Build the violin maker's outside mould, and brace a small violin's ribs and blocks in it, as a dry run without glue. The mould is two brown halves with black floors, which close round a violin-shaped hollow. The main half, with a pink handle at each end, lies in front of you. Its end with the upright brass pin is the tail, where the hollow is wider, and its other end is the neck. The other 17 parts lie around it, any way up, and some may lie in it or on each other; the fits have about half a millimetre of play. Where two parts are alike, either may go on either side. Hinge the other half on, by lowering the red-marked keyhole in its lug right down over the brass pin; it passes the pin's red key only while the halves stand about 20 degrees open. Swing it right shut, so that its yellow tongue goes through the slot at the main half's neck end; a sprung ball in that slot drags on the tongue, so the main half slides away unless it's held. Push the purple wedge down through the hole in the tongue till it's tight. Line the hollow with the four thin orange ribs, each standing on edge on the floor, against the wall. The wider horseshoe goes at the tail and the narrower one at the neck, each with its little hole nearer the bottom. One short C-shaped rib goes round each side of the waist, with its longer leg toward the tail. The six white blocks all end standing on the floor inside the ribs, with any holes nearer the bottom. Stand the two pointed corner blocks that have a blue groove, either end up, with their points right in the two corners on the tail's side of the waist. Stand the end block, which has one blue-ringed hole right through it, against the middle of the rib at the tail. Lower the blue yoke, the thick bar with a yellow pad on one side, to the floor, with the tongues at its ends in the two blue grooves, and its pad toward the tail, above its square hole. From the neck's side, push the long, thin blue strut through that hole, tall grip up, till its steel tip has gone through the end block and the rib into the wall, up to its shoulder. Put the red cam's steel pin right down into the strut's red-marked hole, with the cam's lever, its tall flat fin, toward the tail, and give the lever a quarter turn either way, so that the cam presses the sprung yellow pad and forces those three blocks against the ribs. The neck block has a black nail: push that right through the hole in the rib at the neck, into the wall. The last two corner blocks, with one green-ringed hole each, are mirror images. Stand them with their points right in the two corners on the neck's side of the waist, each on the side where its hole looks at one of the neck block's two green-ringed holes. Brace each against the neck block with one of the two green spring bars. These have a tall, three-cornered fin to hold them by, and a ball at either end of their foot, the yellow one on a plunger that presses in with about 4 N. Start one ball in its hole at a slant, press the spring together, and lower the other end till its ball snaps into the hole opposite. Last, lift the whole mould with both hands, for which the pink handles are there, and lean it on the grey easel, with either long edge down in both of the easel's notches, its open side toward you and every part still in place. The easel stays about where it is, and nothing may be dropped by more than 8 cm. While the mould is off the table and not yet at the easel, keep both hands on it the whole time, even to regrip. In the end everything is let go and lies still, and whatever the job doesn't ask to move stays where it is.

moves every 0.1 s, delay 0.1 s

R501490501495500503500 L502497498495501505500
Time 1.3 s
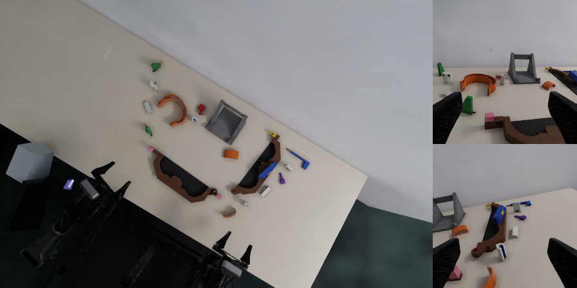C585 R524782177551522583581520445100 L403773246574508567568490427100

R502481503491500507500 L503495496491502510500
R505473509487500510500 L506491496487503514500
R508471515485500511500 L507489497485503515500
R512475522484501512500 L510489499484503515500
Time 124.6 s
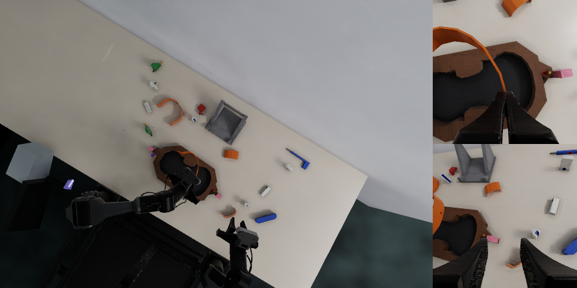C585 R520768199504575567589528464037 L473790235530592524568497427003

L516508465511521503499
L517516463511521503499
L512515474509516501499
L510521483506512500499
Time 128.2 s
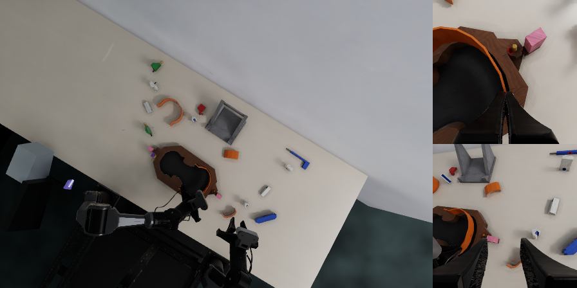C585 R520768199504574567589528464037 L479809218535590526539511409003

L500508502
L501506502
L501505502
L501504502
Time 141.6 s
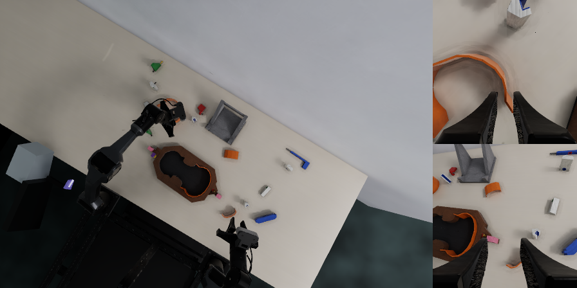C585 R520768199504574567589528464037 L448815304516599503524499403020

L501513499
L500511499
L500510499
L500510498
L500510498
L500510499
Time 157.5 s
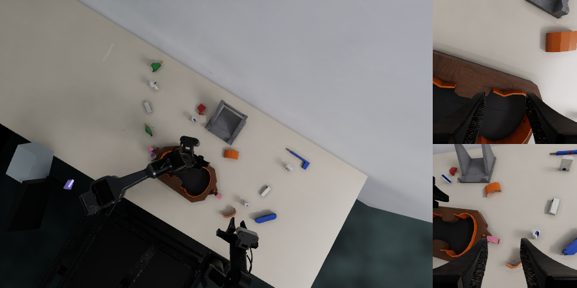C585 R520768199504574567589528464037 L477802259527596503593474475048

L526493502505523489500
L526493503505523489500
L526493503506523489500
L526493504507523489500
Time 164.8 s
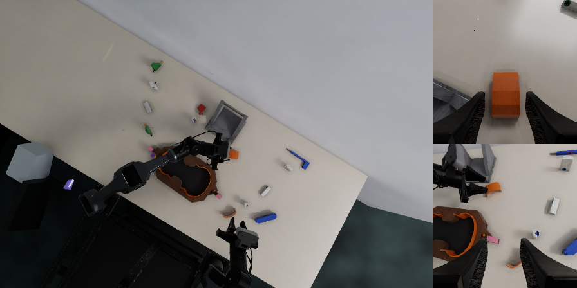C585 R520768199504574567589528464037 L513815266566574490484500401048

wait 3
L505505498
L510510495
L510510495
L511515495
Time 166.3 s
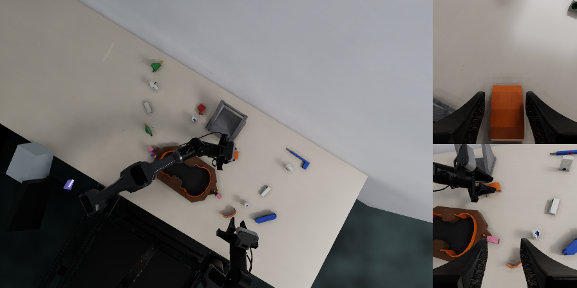C585 R520768199504574567589528464037 L519819265567573490485501401048

L504510497
L502509497
L501508497
L500507498
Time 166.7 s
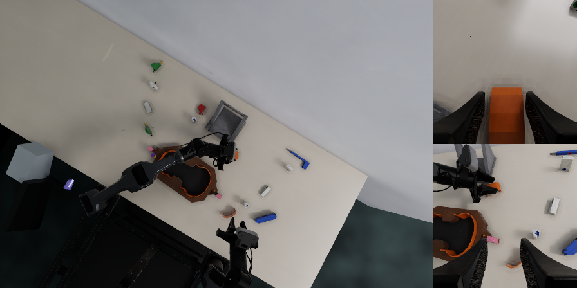C585 R520768199504574567589528464037 L520820265567573490485501401048

L500507498
L500507497
L500507497500501501460
L500507497500501501460
L500507497500501501465
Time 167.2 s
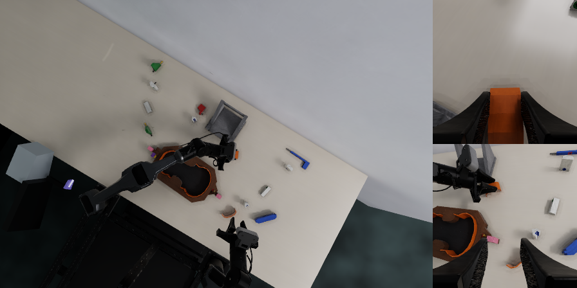C585 R520768199504574567589528464037 L520820265568573490485501401028

L500509498500501502481
L500509498
L500508498
L500500500500500500500
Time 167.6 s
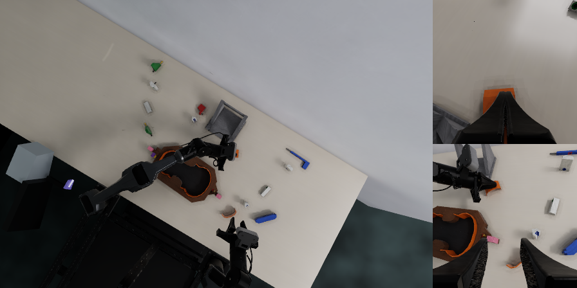C585 R520768199504574567589528464037 L520820265568573490484501401000

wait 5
L500501499500500500540
L500501500500500500540
L500501500500500500537
L500501500500500500517
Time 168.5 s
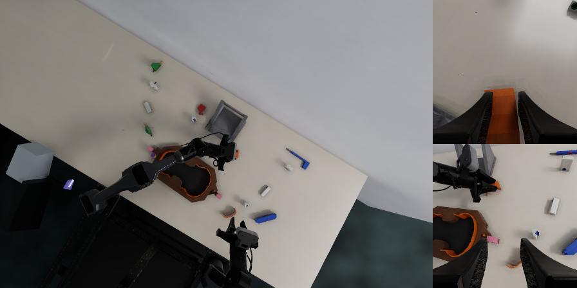C585 R520768199504574567589528464037 L520820265567573489484501401037

L500501500500500500505
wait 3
L497499502
L495496504
L491492503
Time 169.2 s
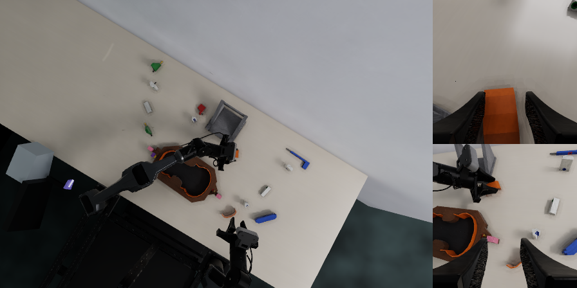C585 R520768199504574567589528464037 L520820265567573489483501401047

L489488503
L487485504
L488483505
L490485505
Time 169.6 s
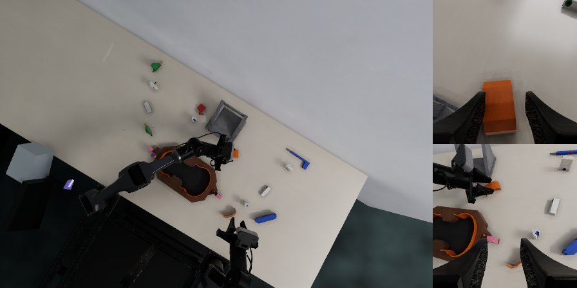C585 R520768199504574567589528464037 L517818264566574488483500402047

L493488505
L497492504
L499494504
L500495504
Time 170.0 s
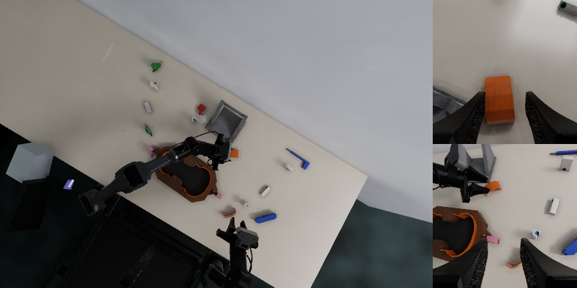C585 R520768199504574567589528464037 L514815265566574488482500402047

L500496504
L500496504
L500496504
L500495504
L501495504
L501496504
L501497503
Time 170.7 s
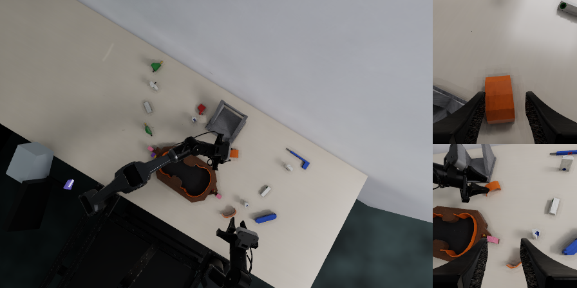C585 R520768199504574567589528464037 L514815265567574488482500402047

L501497503
L501497503
L501497503
L501497503
L501497503
L501497503
L501497503
L501497503
L501497503
L501497503
L500497503
L500498502
L500498501
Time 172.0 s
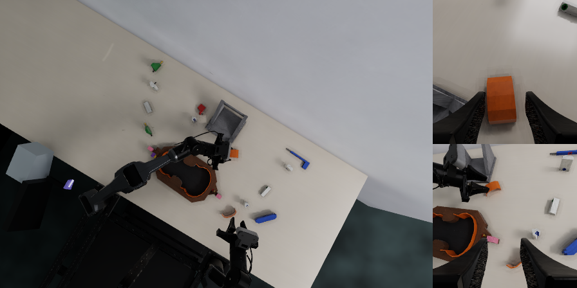C585 R520768199504574567589528464037 L514814266567573489483500401047

hold
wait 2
L499503500500495501500
L498505500500491502500
L498504500500492502500
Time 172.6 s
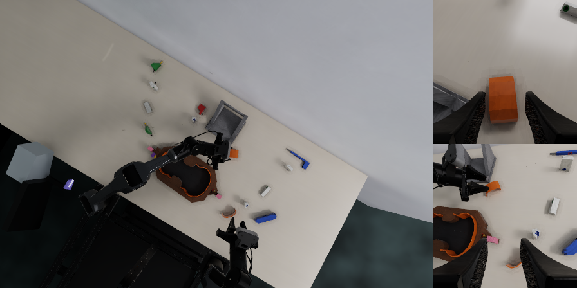C585 R520768199504574567589528464037 L514814266568573491486500401047

L499503499500496501500
L500502498
L500502498
L501501498
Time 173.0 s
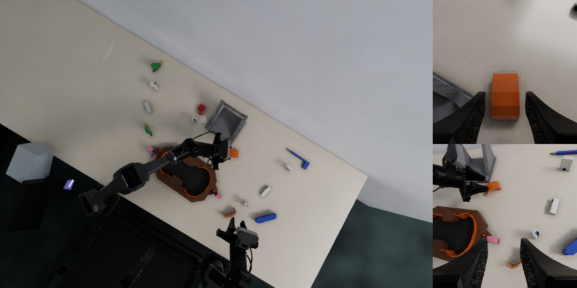C585 R520768199504574567589528464037 L513815267567574494491500400047

L501501498
L501500498
L501500498
L501501498
L501500497
L501501498
L501501498
L501500497
L501500498
L501501498
L501501498
L501500497
L501500498
L501501498
L501501498
L501500498
L501501498
L501501497
L501501498
L501500498
L506506497
L510511497
L510510497
L510513497
L510514497
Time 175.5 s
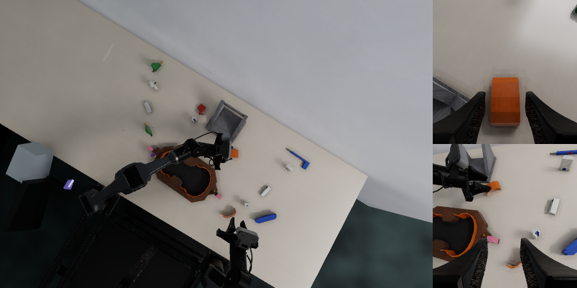C585 R520768199504574567589528464037 L515816267568573494492500400047

L509512498
L508512497
L507512496
L507512496
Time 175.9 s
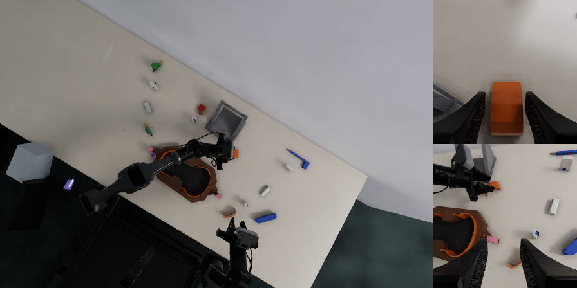C585 R520768199504574567589528464037 L518819267568573495492501400047

L505510496
L505510496
L505510496
L503509495
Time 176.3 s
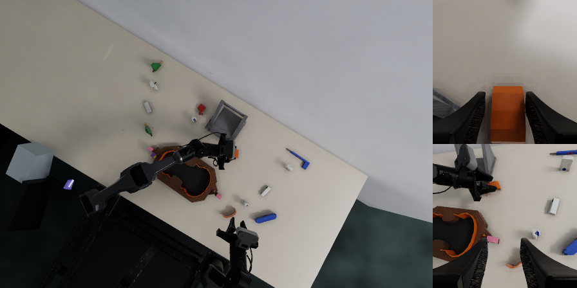C585 R520768199504574567589528464037 L520820267569573496493501400047

L501508494499502502500
L500507494499502503500
L500507494499502502500
L500507494
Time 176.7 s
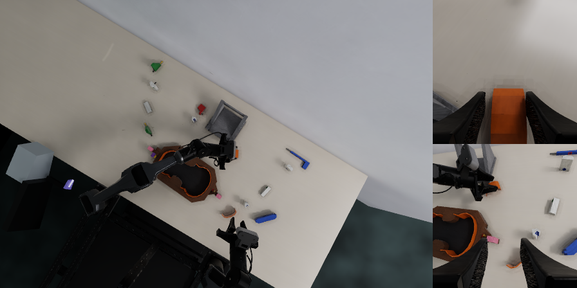C585 R520768199504574567589528464037 L521821267569573496493501400047

L499507495
L499507495500501502460
L499507495500501502460
L499507495499501502465
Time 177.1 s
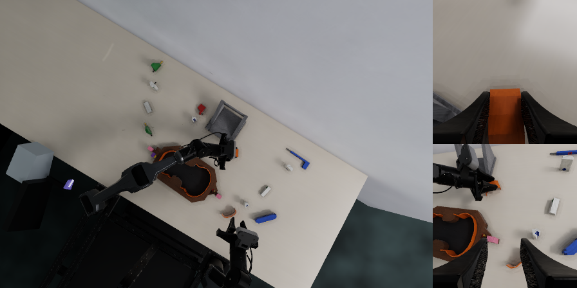C585 R520768199504574567589528464037 L521821267568573496493501400037

L499507495500502502465
L499507495500502502465
L500507495
L499507495
L499507495
L499507495
L499507495
L499507495
L499507495
L500507495
L500507495
L499506495
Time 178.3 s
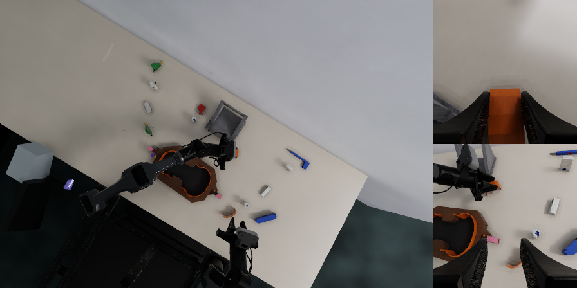C585 R520768199504574567589528464037 L521821267568573496492501400037

L499506496
L499507496
L499507496
L499506496
L499506496
L499506496
L499507496
L499507496
L499506496
L499506496
L499506496
L499506496
L499506496
L498506497
L498506497
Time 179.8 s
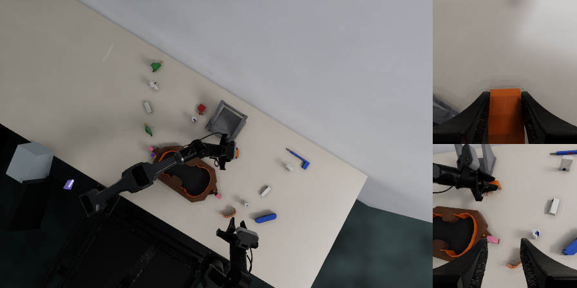C585 R520768199504574567589528464037 L521821267568573495492502400037

L499505498
R495498507499497502500 L495497500495497501490
R490496514498494504500 L492489503492493501490
R483494525499490509500 L488485504487490501490
R478496532500488513500 L485482505484488501490
R480498528501490512500 L487482507486489500490
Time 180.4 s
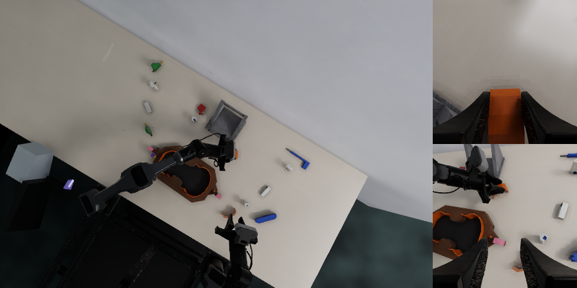C585 R517766204496574567590531470037 L519820265566574493496493400037

R478498530502490512500 L489480509487488499490
R477498532502489513500 L490478508487487499490
R477498532502489512500 L491478507487488498490
R475498533502489513482 L490479507487488498490
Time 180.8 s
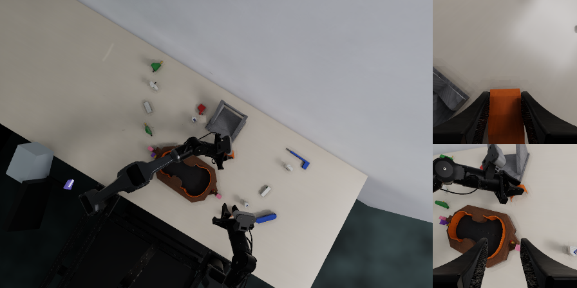C585 R511766215479571567587544480037 L515818266565575490508479402037

R474499534502489514482 L489479507487488498490
R474499533502490514490 L489479507487488499490
R472500534503490514500 L490479507487488499490
R471501534503490514500 L490479506487488499490
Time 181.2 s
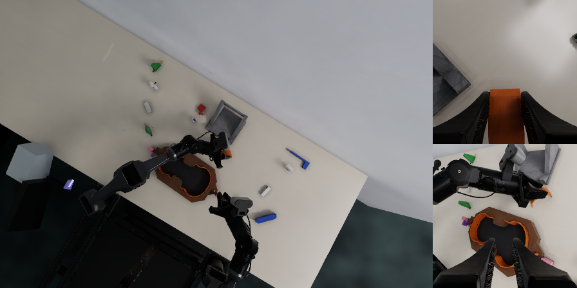C585 R504766226462566565582557490020 L512815267566574487519467408037

R470502535503490514500 L489480506487488499490
R470504535502491514500 L489480506486487499490
R469505535502492514500 L489480506486487498490
R471505532502493513500 L489480505486488498490
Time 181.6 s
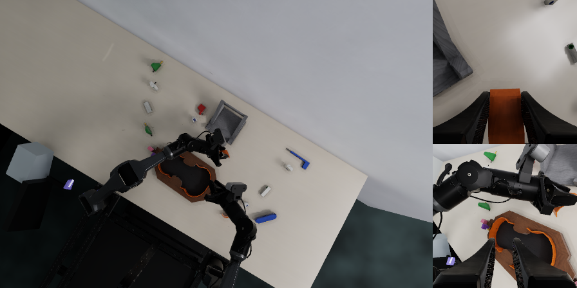C585 R495767238447557563573569499020 L508812267566574484530455416037

R474505528502494511500 L488479505485486498490
R476506525502495509500 L486478505483485499490
R484504517501497506500 L485477504481484499490
R492502509501498503500 L484477504480483499490
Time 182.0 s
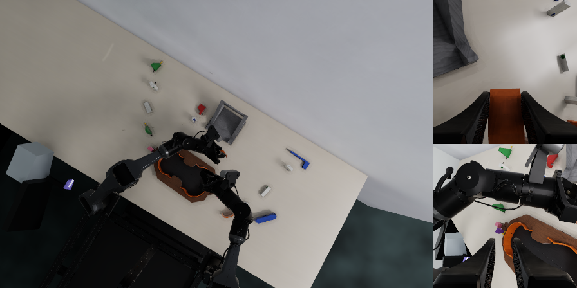C585 R486770247437550560564577503020 L504809267568572482542443429037

R497499503 L484477503480483499490
L484477503480483499490
L484477503480484500490
L485477503480484500490
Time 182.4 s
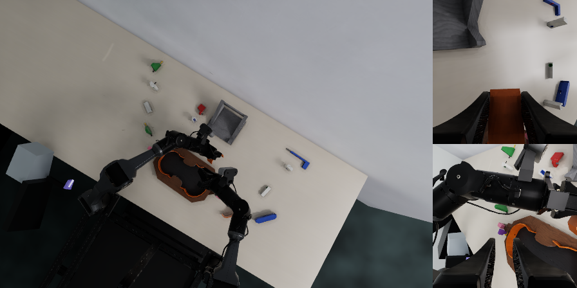C585 R485770248436549560563578504020 L499805267569569479553431451037

L485477502480484499490
L484478502480483499490
L485478501480484499490
L485478501480484499490
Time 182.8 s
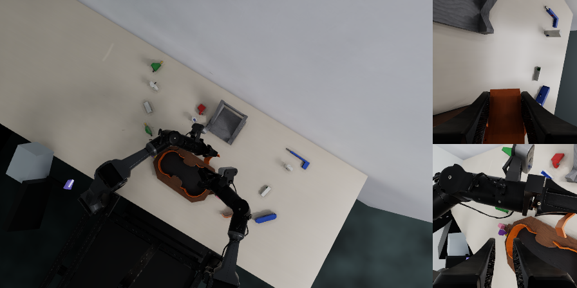C585 R485770249436548560563578505020 L494801266572566476561425476037

L485478501480484499490
L485479501480484499490
L485479501480484499490
L485479500480484499490
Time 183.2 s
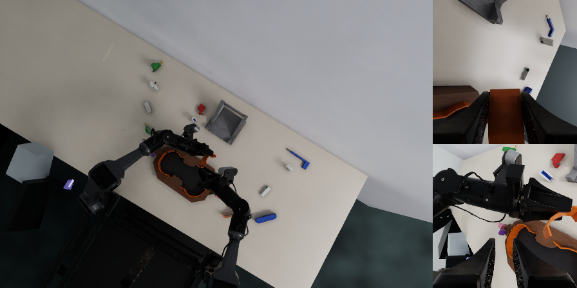C585 R484770249436548560563578505020 L490797265574562474564424503037

L486479500480484499490
L486479500479485499490
L487479500479485499490
L486480500479485499490
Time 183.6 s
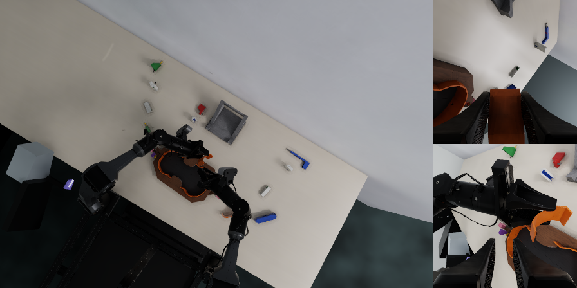C585 R484770248436548559563578505020 L486793264578557473563428530037

L487480500479485498490
L488481500481485498490
L491484501486489498490
L492485501487490498490
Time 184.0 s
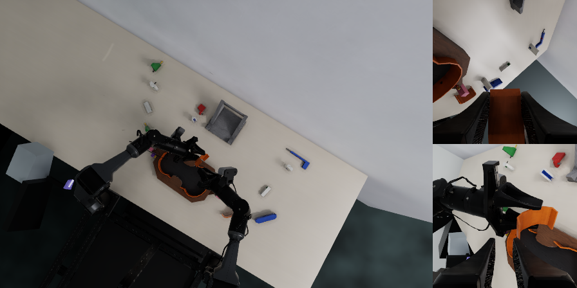C585 R484770248436548559563578505020 L482790262581552474558438553037

L493485501487490498490
L493485501487490498490
L496487499486490498490
L498488497485490498490
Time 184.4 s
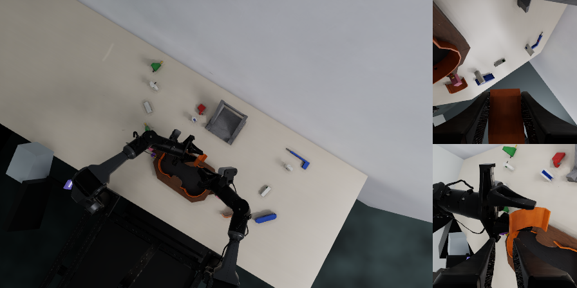C585 R484770248436548559563578505020 L481788262583550474553445564037

L499490497487491498490
L499491499492493498490
L499491501496496498490
L499491502499497498490
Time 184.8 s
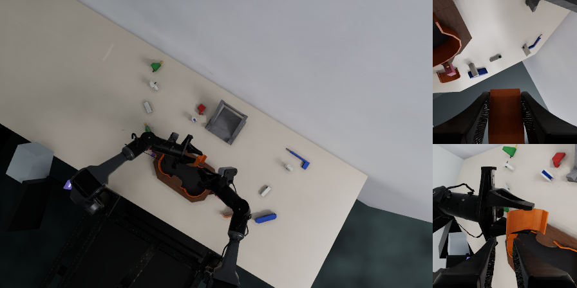C585 R484770248436548559563578505020 L480787261585546475547455576037

L499492502
L499492502
L499492502
L499492503
L500492503
L499493503
L499492503
L499492503
L499492503
L500493502
L500492503
L499494503
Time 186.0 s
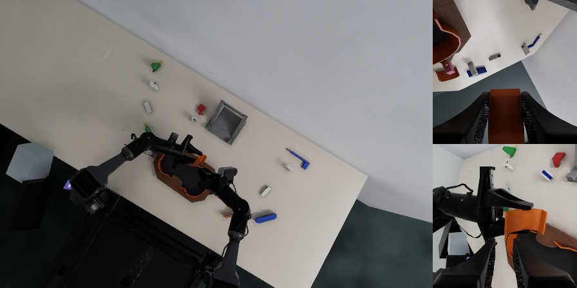C585 R484770248436548559563578505020 L480786260586545475546455576037

L499496503
L499496503
L499496503
L499496503
L499496502
L499496503
L500498502
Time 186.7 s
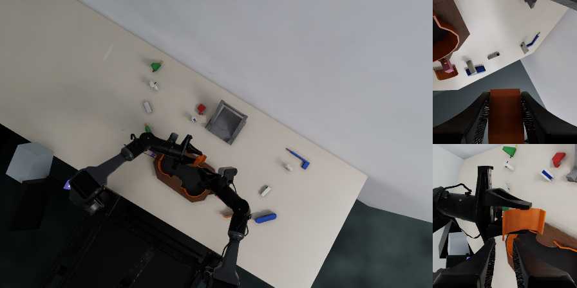C585 R484770248436548559563578505020 L480785260586545475545455577037

L500499502
L500499503
L499499503
R495507504499501500500 L500499503
R490513507499502499500 L500499503
R490514508 L500499502
R490514508 L500499502
